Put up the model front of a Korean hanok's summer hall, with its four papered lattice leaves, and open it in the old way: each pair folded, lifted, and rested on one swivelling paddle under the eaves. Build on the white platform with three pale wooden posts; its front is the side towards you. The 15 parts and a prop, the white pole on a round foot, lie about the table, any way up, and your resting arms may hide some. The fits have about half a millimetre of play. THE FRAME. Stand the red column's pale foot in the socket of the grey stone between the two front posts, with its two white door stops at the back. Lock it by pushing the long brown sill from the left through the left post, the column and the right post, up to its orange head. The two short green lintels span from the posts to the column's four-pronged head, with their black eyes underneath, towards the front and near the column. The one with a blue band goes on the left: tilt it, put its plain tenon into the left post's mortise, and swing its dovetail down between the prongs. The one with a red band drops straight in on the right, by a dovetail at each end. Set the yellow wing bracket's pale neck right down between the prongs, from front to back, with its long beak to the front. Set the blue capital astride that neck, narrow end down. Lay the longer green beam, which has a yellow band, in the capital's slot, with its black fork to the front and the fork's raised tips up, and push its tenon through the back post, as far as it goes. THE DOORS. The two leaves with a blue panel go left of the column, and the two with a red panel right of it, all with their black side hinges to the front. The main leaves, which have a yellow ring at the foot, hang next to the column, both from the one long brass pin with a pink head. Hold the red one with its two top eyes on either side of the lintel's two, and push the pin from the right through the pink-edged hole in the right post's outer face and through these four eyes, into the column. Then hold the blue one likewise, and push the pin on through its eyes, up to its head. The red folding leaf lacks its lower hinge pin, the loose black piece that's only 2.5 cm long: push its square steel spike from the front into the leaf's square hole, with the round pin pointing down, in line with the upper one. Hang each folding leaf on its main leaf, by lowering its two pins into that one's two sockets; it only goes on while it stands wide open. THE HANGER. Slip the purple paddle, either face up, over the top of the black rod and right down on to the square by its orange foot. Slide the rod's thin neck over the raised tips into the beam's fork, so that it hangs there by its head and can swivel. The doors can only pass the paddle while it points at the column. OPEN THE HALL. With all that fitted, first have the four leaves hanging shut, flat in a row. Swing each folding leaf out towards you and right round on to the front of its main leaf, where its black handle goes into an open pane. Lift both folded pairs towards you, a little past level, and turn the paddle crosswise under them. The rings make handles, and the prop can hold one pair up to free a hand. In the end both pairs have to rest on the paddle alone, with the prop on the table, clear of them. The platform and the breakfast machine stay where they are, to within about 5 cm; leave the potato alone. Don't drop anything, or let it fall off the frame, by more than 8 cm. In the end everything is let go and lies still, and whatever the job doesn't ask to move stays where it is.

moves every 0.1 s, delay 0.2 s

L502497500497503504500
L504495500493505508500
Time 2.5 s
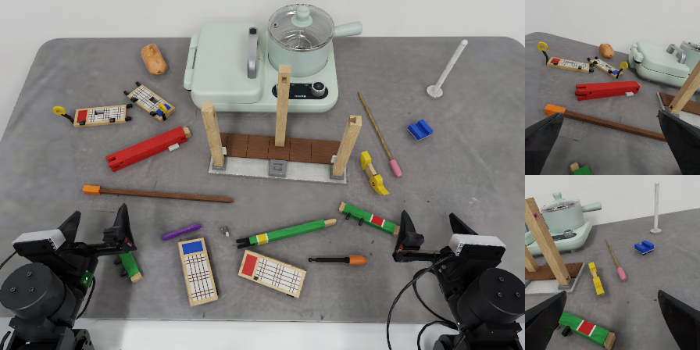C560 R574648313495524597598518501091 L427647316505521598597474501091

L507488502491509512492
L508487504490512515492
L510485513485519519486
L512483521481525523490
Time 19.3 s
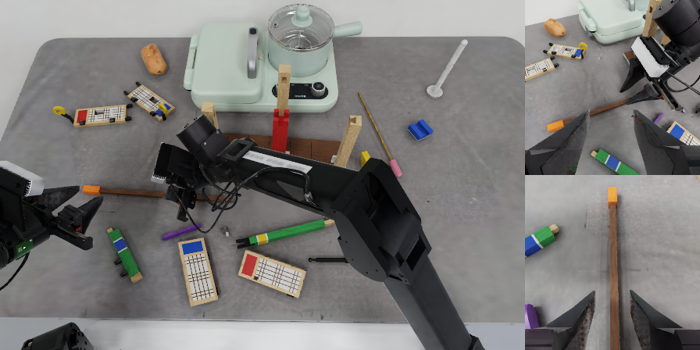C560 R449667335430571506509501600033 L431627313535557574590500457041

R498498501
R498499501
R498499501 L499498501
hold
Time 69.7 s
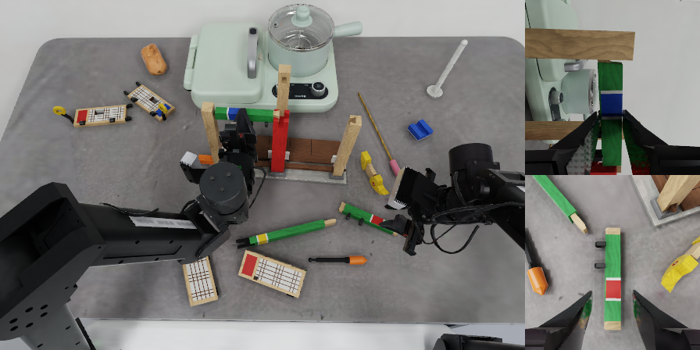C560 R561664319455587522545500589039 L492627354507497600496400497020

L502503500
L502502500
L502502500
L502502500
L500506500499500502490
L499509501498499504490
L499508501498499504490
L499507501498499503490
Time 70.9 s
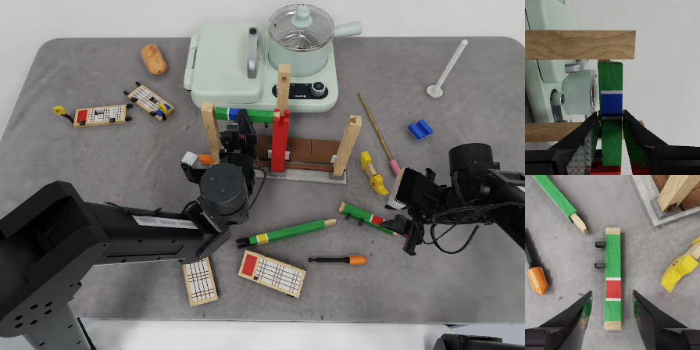C560 R561664319455587522545500589039 L492628354507497600499400497019

L499506500
L499506501
L498506501
L498506501
L499506500
L499506500
L499506500
R496507502 L499506500
R492515505 L498506501
R490520506 L498506501
R491520508 L499506500
R493516507 L499503500498500501514
R495512505501501500500 L499500500498499501514
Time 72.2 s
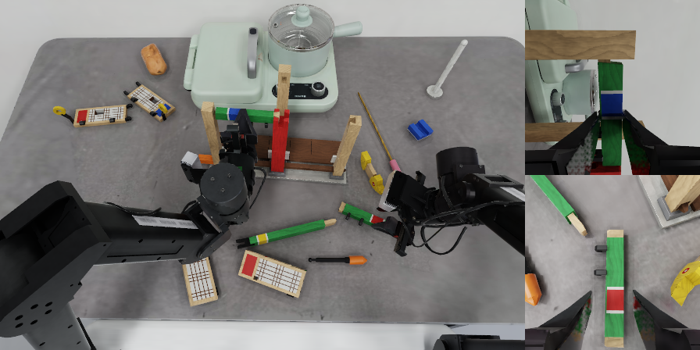C560 R557670320455587521544501590039 L492628354507497600499400497019

R498506503501501500469 L499500499498499501510
R500502502500501500469 L499496498
R500501501500501500481 L499496499
R500501501500501500490 L499496499
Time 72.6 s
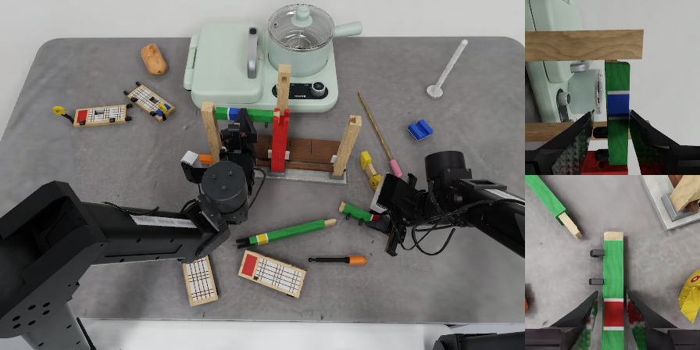C560 R556673321454586522544500590024 L492630355508500600501400500032

R500501501500501500490 L499495499
R500501501500500500490 L499496499
R500489500 L498496488
R500477500 L498496477
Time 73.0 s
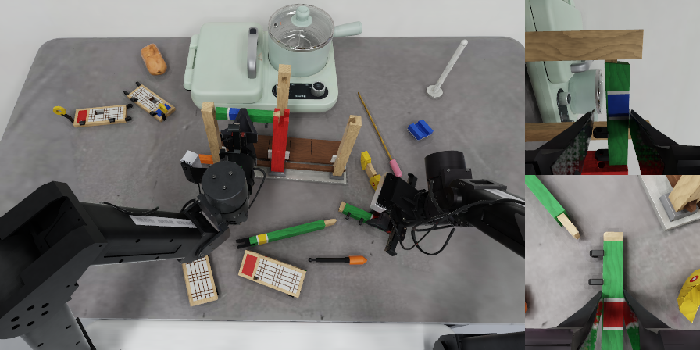C560 R556673321454586522545501589020 L492630355508500600501400500032

R503465501505499500490 L494497469501499501500
R506461500508497500490 L489497469501499503500
R509452497518492496490 L474494472501503514500
R510443496527487494490 L463492473500508524500
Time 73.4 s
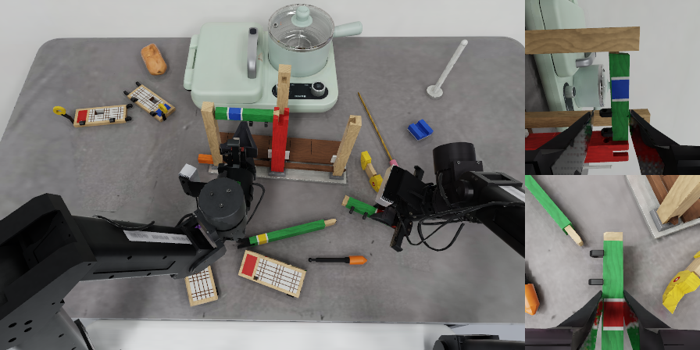C560 R557665322455586525545497589020 L492631347510501599503400501032

R506441498533483488490 L455492476499514534500
R501444499535481483490 L454494477499518540500
R493446506537483479490 L454497478499520543500
R488448514538485478490 L455500477498521544500
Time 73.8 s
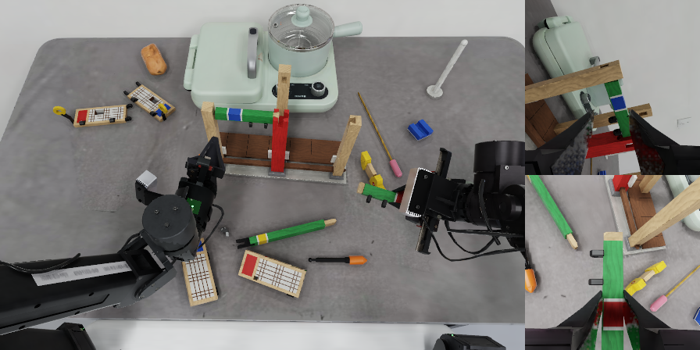C560 R559642320458576550524456587020 L474627336524508597539408498032

R478448524538489481490 L454503473497520544500
R472449530538492485490 L453505468497520544500
R465452533535495492490 L453502464497520544500
R461453534533497498490 L453501460497521545500
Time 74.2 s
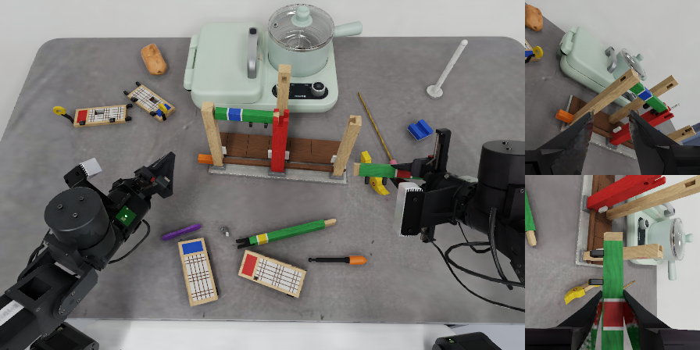C560 R551624326463556574495419559020 L455627327537528588578439486032

R455461535531499504490 L458499465498520541500
R452467536530500508490 L463500470499520538500
R459483538528501509490 L471498482501517530500
R469494539526501510490 L476497491502514523500
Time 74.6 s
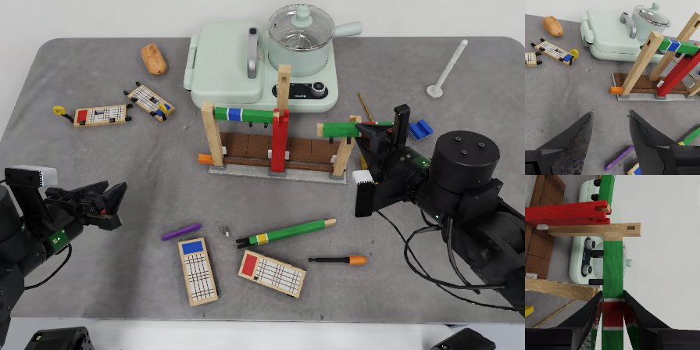C560 R533614339459528587492404527019 L437628315536551578593481469032

R486505529520502507490 L487496497503509514500
R498507519515501505490 L496494499504505508500
R503506509509501503490 L500493501504502504500
R502506503505501502490 L499493502503500503500
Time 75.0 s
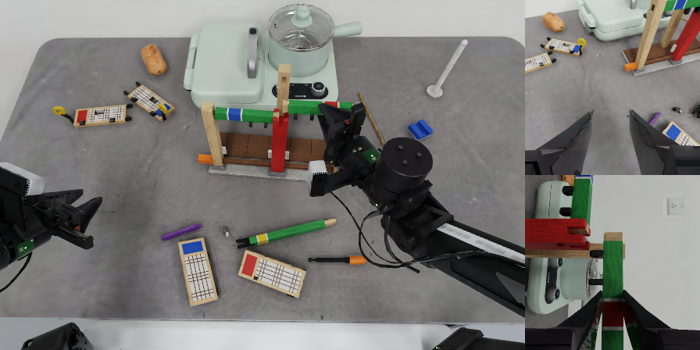C560 R525618350457507590498400507019 L431629313536558573591496458032

R500501500503501502490 L499493502503500503500
R501499500 L499493502503500503500
R501498501 L498494502503500502500
R501499501 L498494502503499502500
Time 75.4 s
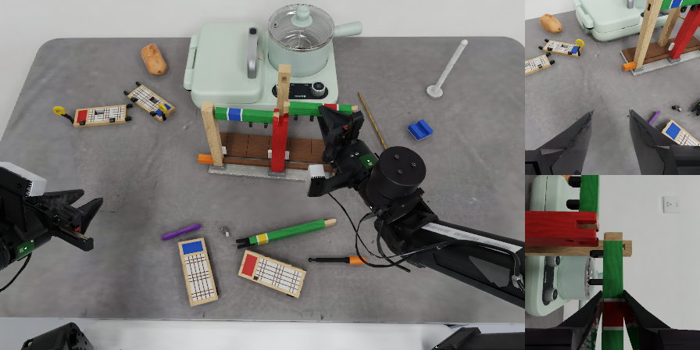C560 R525621351457502590500400502019 L431628313537558573590497457032

R502500501 L498494501503499502500
R502500500 L499494501503500503500
R502499500 L499494501503500503500
R502498501 L499494502503499502500
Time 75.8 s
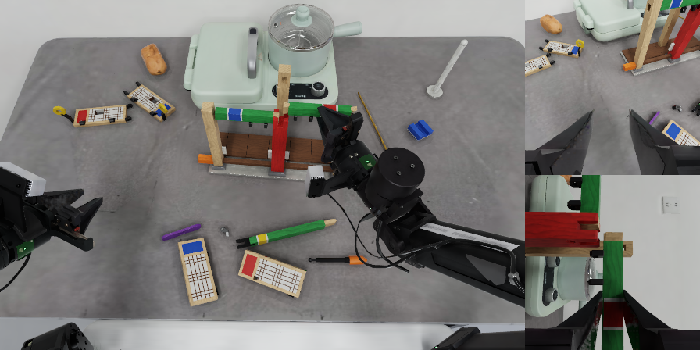C560 R525622351457502590500400502019 L431628313536558573590497457032

R502497501 L498494502503499502500
R502497501 L498494502503499502500
R502497501 L498494502503499502500
R502497501 L498494502503499503500
R502497501 L498494502503499502500
R501498501 L498494502503499502500
L498494502503499502500
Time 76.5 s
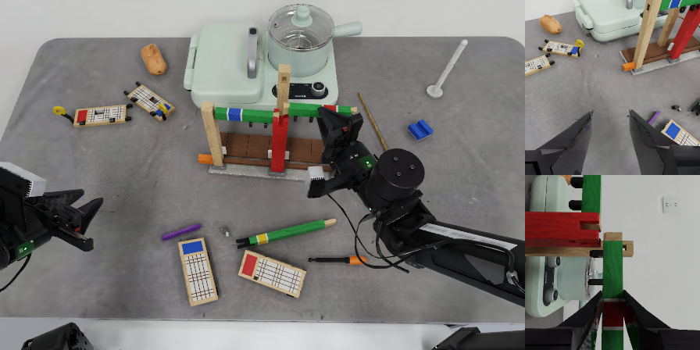C560 R525622351457501590500400501019 L431628313537558573590497457032

L498494502503499502500
L498494502503499502500
L498494502503499502500
L498494502503499502500
R500500498500499501490 L498494502503499502500
R501501497 L498496502502499502500
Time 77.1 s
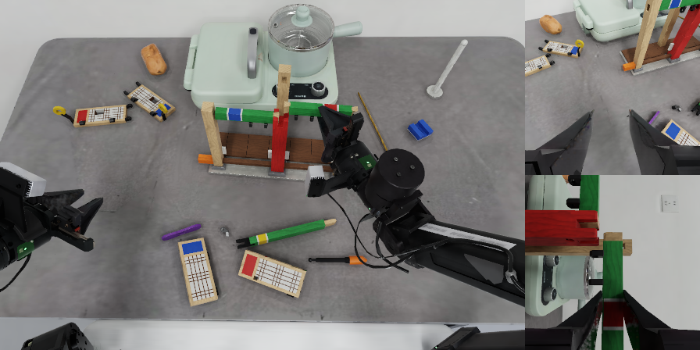C560 R525622351458501591500400501019 L431628313537558573590498457032

R501505498 L498497501
R500507499 L499498501
R500509499
R500509499
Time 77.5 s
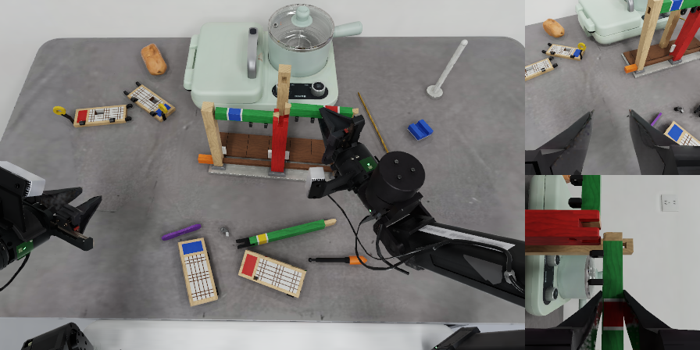C560 R526623351458500591501400501020 L431627313536557574590499457032

R500509499
R499509499
R499509499497499499490
R500509500497499499490
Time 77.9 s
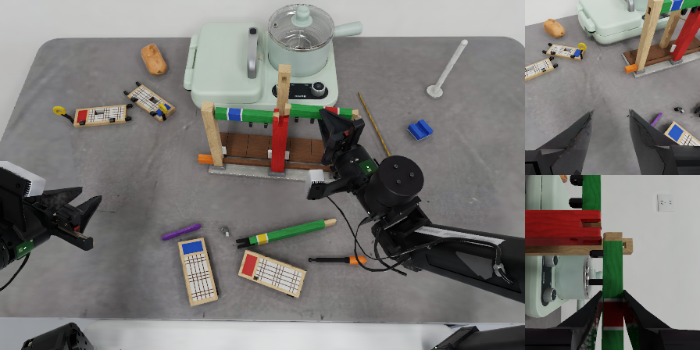C560 R526623351458497591502400498020 L431627313535557574590500457032

R499509499497499499490
R499509499497499499490
R499509499497499499490
R500509500497499499490
R499509500497499499490
R499509499497499499490
R499510499497499499490
R500509499497499499490
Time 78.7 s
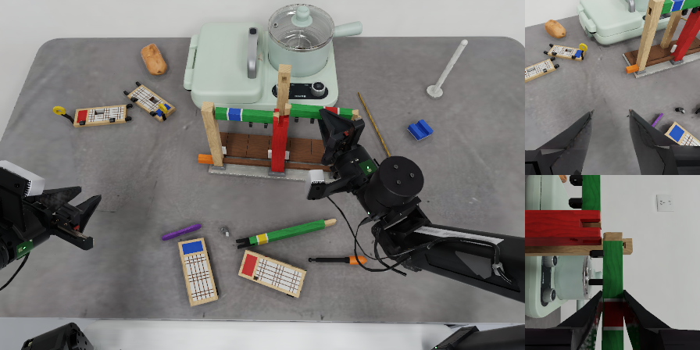C560 R526623351458497591503400498020 L431627313535557574590500457032

R499509500497499499490
R499506499496499498490
R499502499496500498490
R499498499496500498490
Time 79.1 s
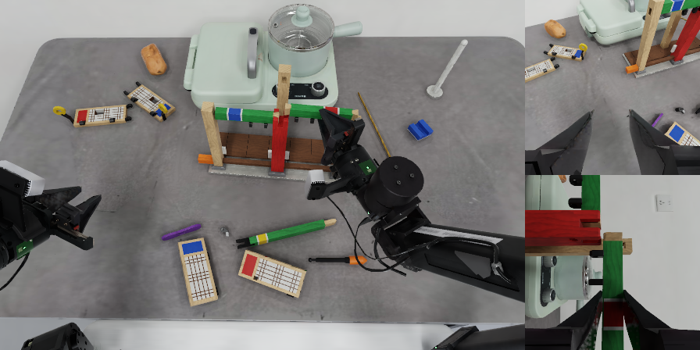C560 R526623351458497591503400498020 L431627313535557574590500457032

R500493500
R500494500
hold
hold
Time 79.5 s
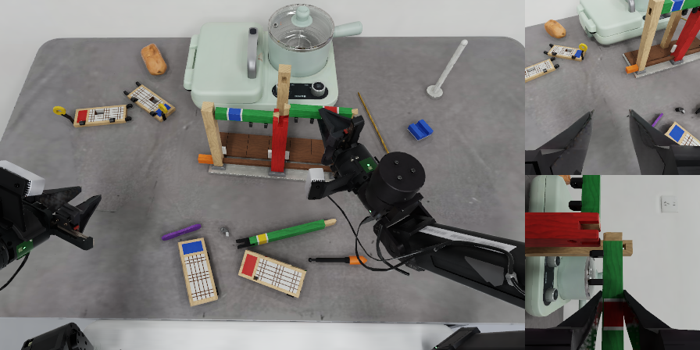C560 R525622350458500591501400501020 L431627313535557574590500457032

hold
hold
hold
hold
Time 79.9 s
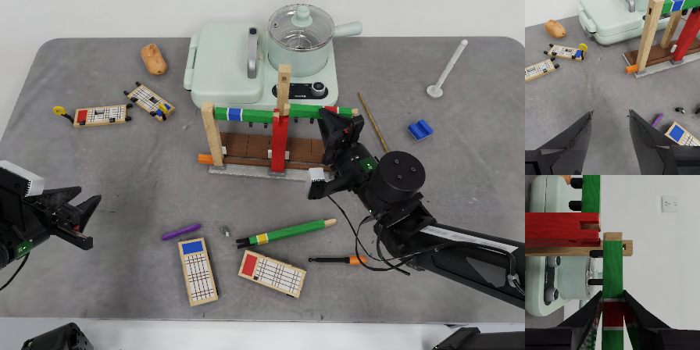C560 R525622350458501591501400502020 L431627313535557574590500457032

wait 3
R500501501
R501503501
R500506501
R500508501
R501509500
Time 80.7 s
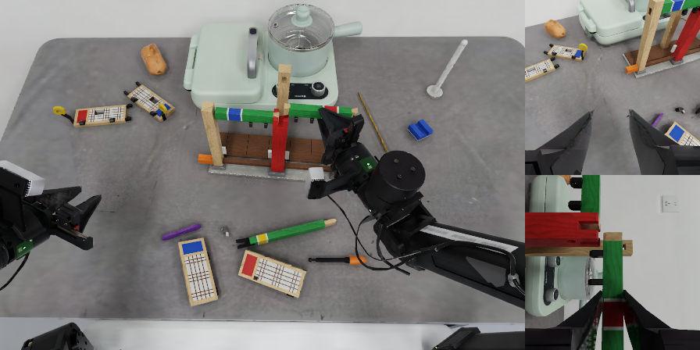C560 R525622351458501591501400501020 L431627313535557574590500457032

R501509500
R501509500
R501509499
R501509499
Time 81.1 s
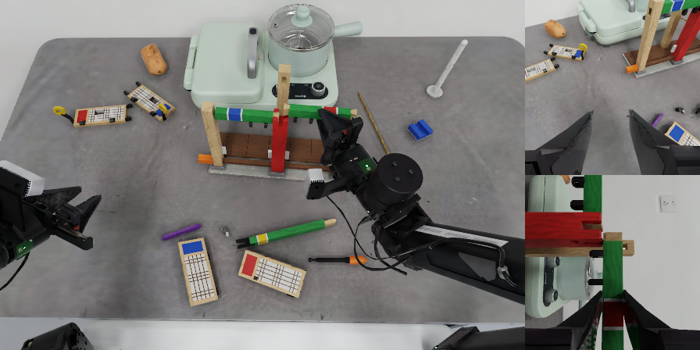C560 R525623351458498591502400499020 L431627313535557574590500457032

R501509499
R501509499
R501509499
R501509499
R501509499
R501509500
R501509500
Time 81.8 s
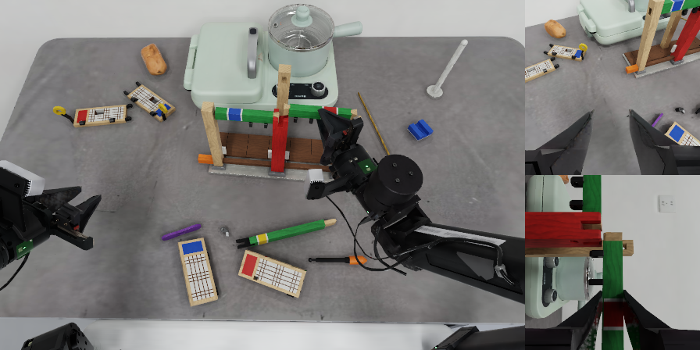C560 R525623351458498591502400499020 L431627313535557574590500457032

R501507500
R501507500
R500507501
R500507501
R500507501
R500507500
R500507501
R500507501
R500507501
R500506500
R501505502
R501504503
R501504503
R501504503
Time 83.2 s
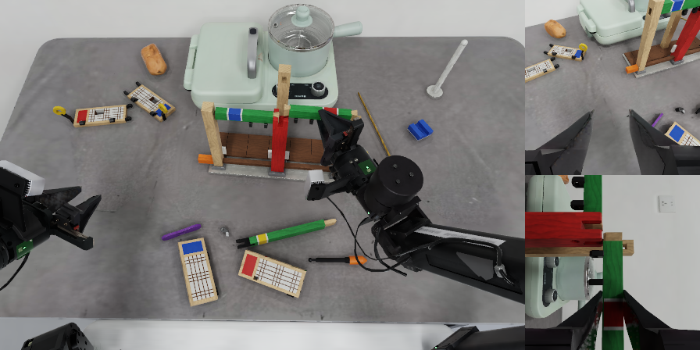C560 R525623351458498591502400499020 L431627313535557574590500457032

R499504501
R497504499
R497504499
R498503499
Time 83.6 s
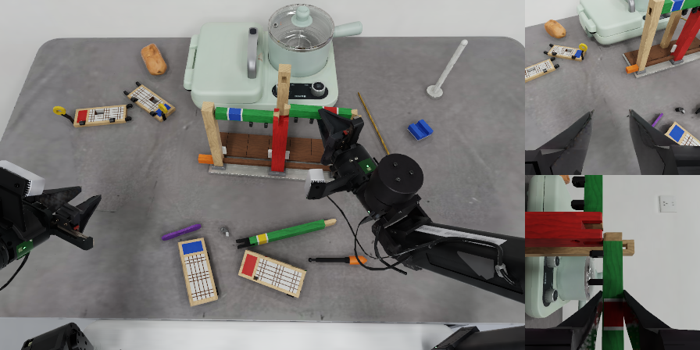C560 R526623351458499591502400500020 L431627313535557574590500457032

R499502498
R501502496
R501502496
R499501497
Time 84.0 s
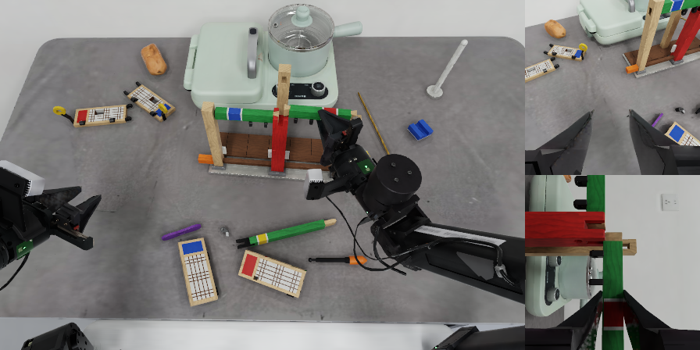C560 R526624351459500591501400501020 L431627313535557574590500457032

R501500500
R502500501
R502499501
R502495501
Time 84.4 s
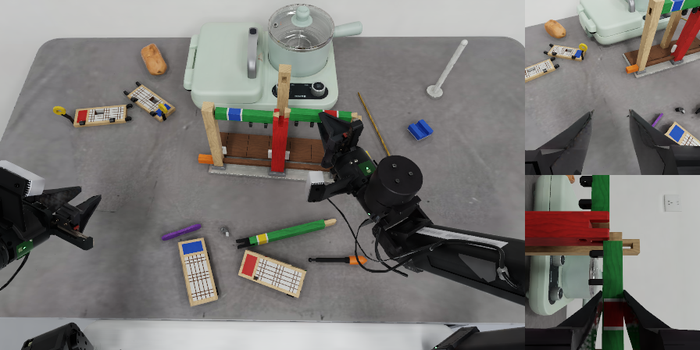C560 R526625350458502591500400502020 L431627313535557574590500457032

R500495502
R499495503
R499495503
R499494503
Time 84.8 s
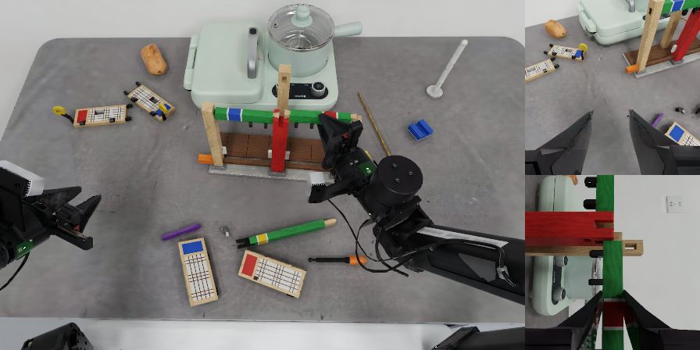C560 R526626351458502591500400503020 L431627313535557574590500457032

R499494501
R499495499
R499496499
R499496500
R499495500503500501490
R499493500503500501490
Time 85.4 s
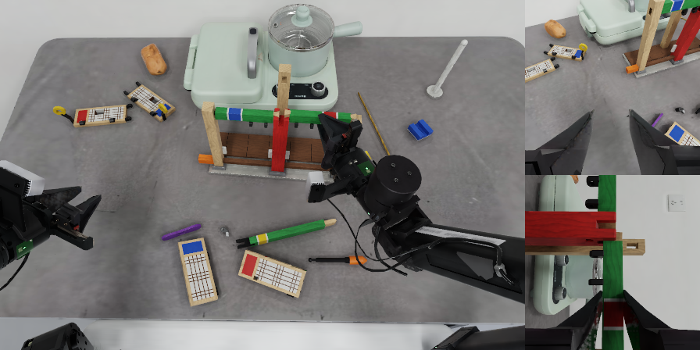C560 R526627351458503591500400503020 L431627313535557574590500457032

R499493500503500501490
R499493500503500501490
R499492500503500501490
R499492499503500501490
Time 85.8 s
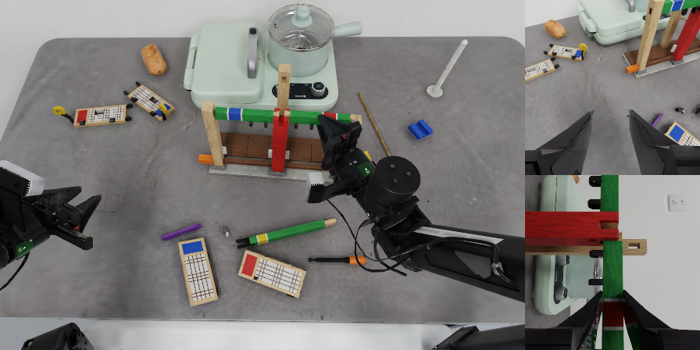C560 R526627351458503591500400503020 L431627313535557574590500457032

R499493499
R499493500
R499493500
R499492499
R499492499
R499492500
R499492500
R499495499
R499498499
R498500500
R498502500
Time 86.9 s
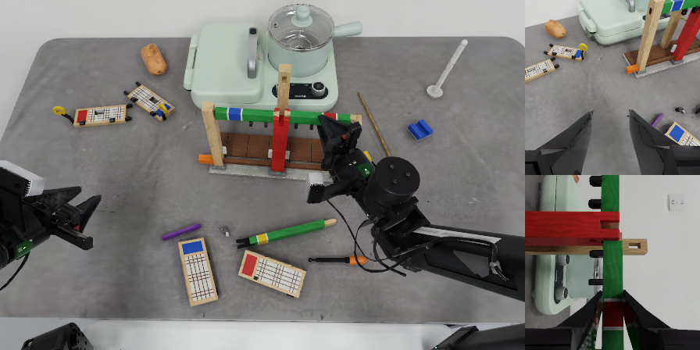C560 R526628351458502591500400502020 L431627313535557574590500457032

R499503500
R499506500
R499506499
R499505499
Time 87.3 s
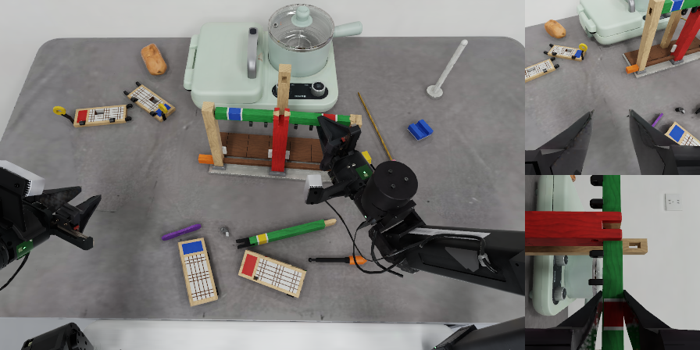C560 R526628351459498591502400499020 L431627313535557574590500457032

R499505500
R499505500
R499505499
R499505499
R499506500
R499506499
R499505499
R499505500
R499505500
R499506499
R499506499
R500503500498499499514
R500500500498499499514
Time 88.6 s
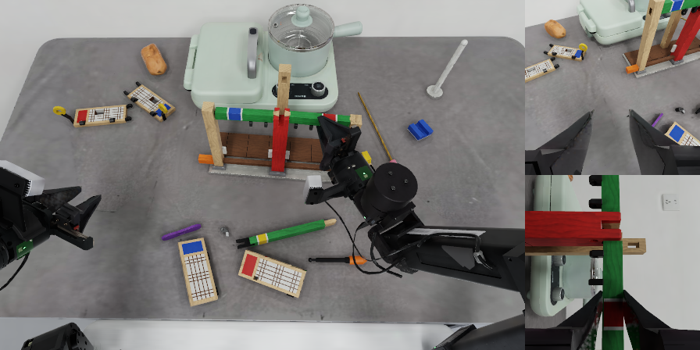C560 R526628351459498591502400498020 L431627313535557574590500457032

R500499500499500499511
R500496500
R504495490
R509495479
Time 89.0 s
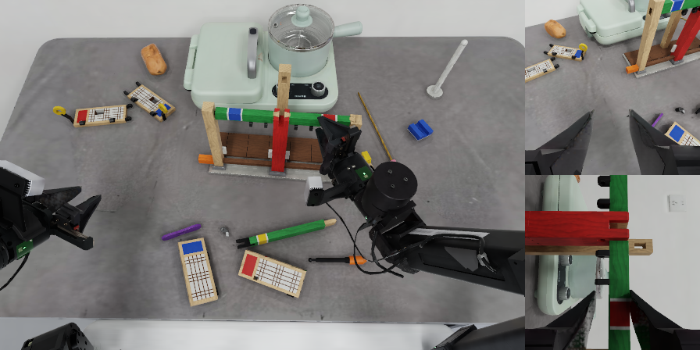C560 R526630351458501591500400502033 L431627313535557574590500457032

R514495472500500500500
R515494471500499499500
R524504474489501503500
R533518477477502507500
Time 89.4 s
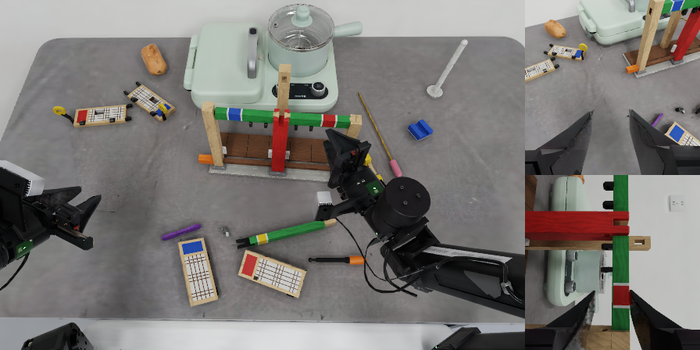C560 R531630341458504591499400504033 L431627313535557574590500457032

R537531483467507516500
R535539487462510522500
R533537490462515526500
R529528491465518529500
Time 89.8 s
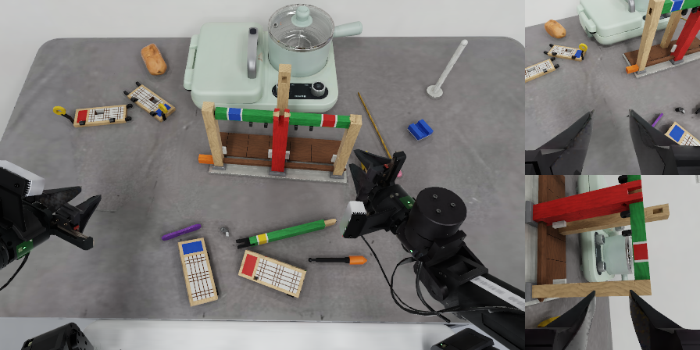C560 R545640334465531588517409538033 L431627313535557574590500457032

R526522491469521530500
R525520491471523530500
R522518493474526530500
R520517494475528530500
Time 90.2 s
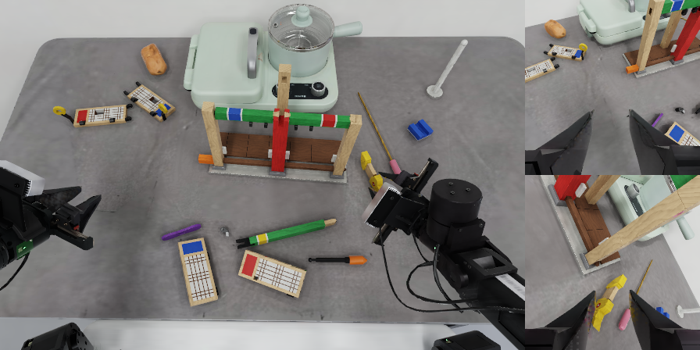C560 R556651331472555579552440560033 L431627313535557574590500457032

R516516499480528528500
R513516504483528526500
R506511510491521518500
R501506515498514512500
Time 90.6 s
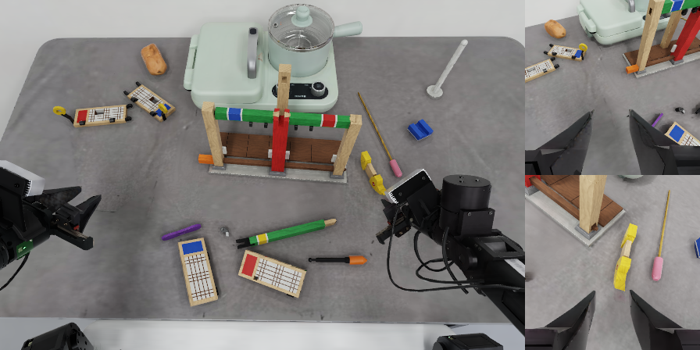C560 R565662327478572565589488543033 L431627313535557574590500457032

R499498515504507506500
R499493512505503503500
R499493509505501501500
R499494508504501500500
